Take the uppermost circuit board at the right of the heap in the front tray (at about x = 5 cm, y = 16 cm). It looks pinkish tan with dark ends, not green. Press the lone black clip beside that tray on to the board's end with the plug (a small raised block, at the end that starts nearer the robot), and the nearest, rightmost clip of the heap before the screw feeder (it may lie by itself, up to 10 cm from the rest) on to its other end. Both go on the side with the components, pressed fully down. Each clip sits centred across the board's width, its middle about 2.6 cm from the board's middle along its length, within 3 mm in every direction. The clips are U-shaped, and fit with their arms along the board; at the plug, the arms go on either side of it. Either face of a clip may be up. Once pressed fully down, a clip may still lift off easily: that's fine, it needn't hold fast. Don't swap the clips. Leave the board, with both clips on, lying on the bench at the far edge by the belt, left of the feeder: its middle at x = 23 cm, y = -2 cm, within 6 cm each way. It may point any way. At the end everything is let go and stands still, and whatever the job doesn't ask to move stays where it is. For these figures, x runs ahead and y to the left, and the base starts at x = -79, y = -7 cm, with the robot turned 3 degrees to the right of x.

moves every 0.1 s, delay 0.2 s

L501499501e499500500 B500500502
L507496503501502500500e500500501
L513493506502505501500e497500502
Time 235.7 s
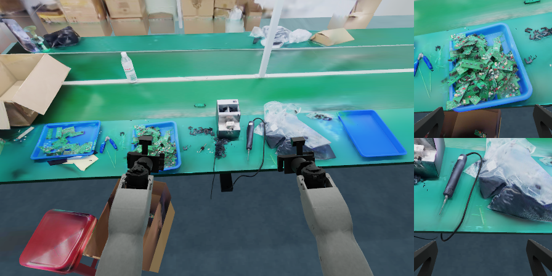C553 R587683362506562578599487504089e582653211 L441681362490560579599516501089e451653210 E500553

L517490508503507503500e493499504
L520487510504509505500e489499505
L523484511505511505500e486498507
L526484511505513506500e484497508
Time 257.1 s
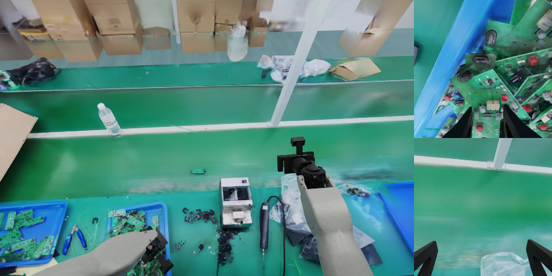C554 R584683360506562578599487504089e579652209 L445737282488599504427494432029e385621220 E500553

L501500499500500500495
L501500500500500500495
L501496500500500500506
L501493499
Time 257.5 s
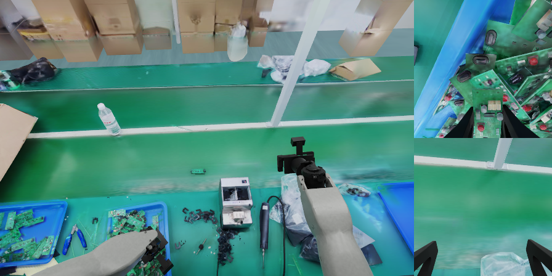C554 R584683360506562578599487504089e579652209 L445737282488599504427494432028e385621220 E500553

L499491500
L500488502499501500500
L508485508497507494500
L512483514494512490500
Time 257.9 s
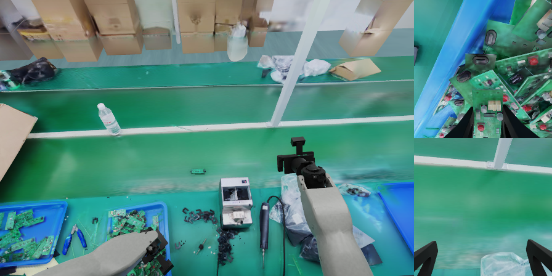C554 R584683360506562578599487504089e579652209 L445737282488599505427494432028e384620221 E500553

L516484523496516491500
L511489531499517496500
L512493532500518500500
L514496530501518501500
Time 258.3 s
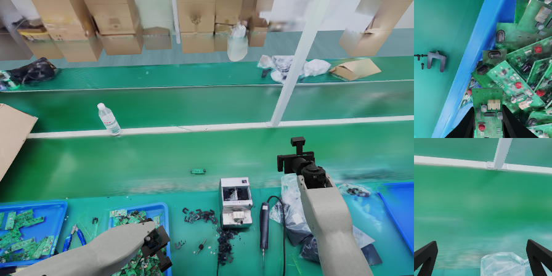C554 R584683360506562578599487504089e579652209 L450731287500600499414499450026e384619225 E500553

L519495531501519500500
L517495531501519500500
L516495534502519500500
L514496534502519501500
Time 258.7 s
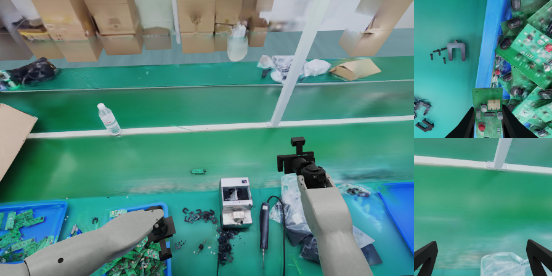C554 R584683360506562578599487504089e579652209 L457731297500600498403500476026e389621234 E500553

L515499532501519501500
L516500532501518500500
L516501532501518500500
L515501532501519501500
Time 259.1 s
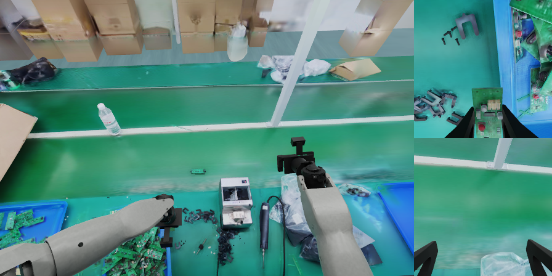C554 R584683360506562578599487504089e579652209 L464732307500600498400501503026e395622244 E500553

L514503532502519501500
L516504532502519501500e520489540
L515505532501518501500e521486543
L515504537501520501500e525485543
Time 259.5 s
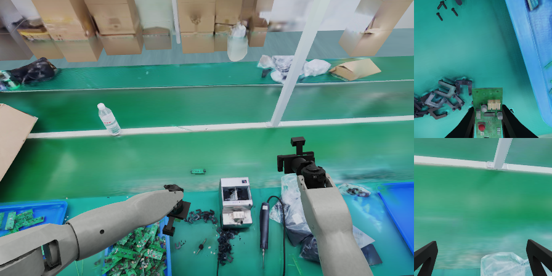C554 R584683360506562578599487504089e579652209 L470735316500600499405500530026e403622255 E500553

L515502544503521501500e529488540
L518499543504519500500
L511497528503511501500
L508500521502510501500
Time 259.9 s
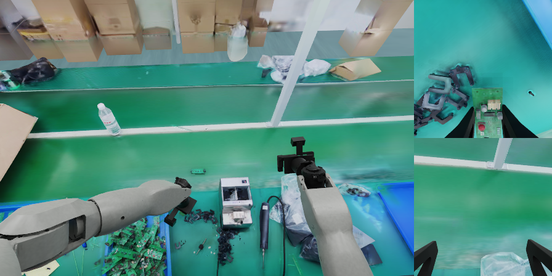C554 R584683360506562578599487504089e579652209 L476739327501600498417502555026e411618268 E500553

L508505516500511500500
L504505520502511502500
L504499519502506501500e511504502
L506499515502502500500e508509496
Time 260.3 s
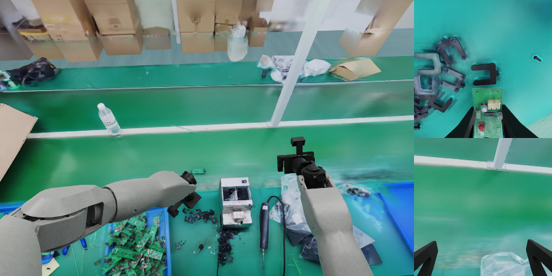C554 R584683360506562578599487504089e579652209 L477743330499600497426501568026e418617274 E500553

L502506505
L498513496499501501500
L498511497
L499505504e504507494
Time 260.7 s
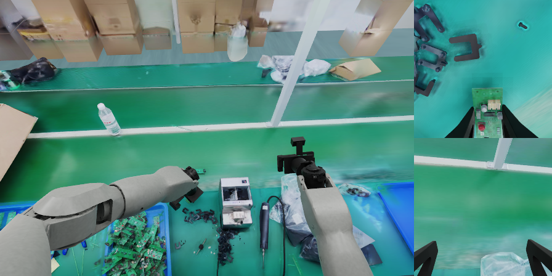C554 R584683360506562578599487504089e579652209 L480743334500600498428501570026e422619275 E500553

L500503506e503508493
L499505503
L498506499
L499504500
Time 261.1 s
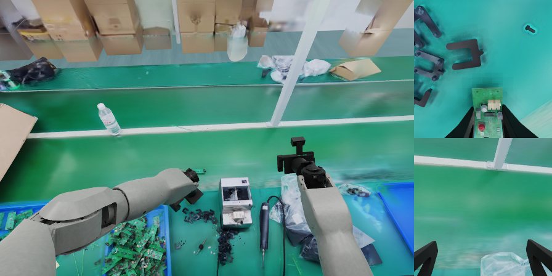C554 R584683360506562578599487504089e579652209 L481745336500600499428501570026e424621273 E500553

L499500502
L499499503
L499499503
L499499503
